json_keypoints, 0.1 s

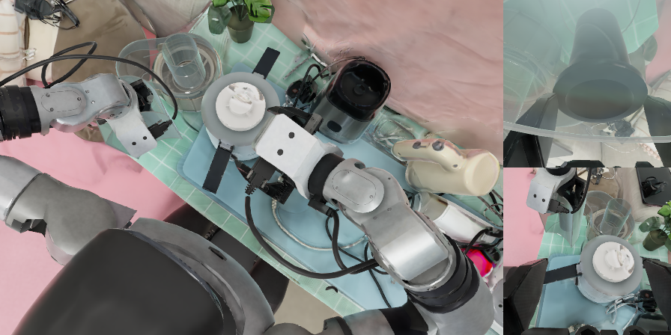R 204 40 318, 5 82 -57, 99 5 15, 74. L 158 290 143, 14 27 -95, -89 46 0, 62. Camera 100 -26 765, 15 11 -98, 59 -81 0
{"right": {"points": [198.3, -57.8, 387.0, 157.4, 38.1, 311.2, 250.5, 42.6, 325.4]}, "left": {"points": [141.8, 257.7, 257.5, 121.7, 309.2, 143.3, 194.7, 271.7, 143.1]}}

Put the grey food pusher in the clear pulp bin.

{"right": {"points": [198.3, -57.8, 387.0, 157.5, 38.1, 311.1, 250.5, 42.7, 325.4]}, "left": {"points": [140.3, 258.3, 255.8, 127.3, 305.8, 141.7, 184.9, 276.7, 141.2]}}
